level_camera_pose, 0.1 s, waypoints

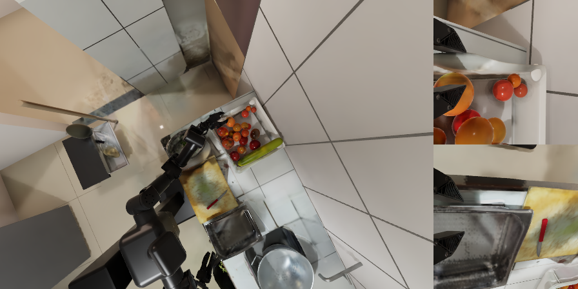R -41 1224 -686, 31 72 62, 71 -61 35, 42. L 59 1236 270, 66 62 43, 53 3 -85, 46. Camera 1339, 0 100 6, 100 0 0
R490806078531572562571439535042 L515809317566562543553503415046

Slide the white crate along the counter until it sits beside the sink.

R490806078531572562572439534042 L526809306568561540551500414043
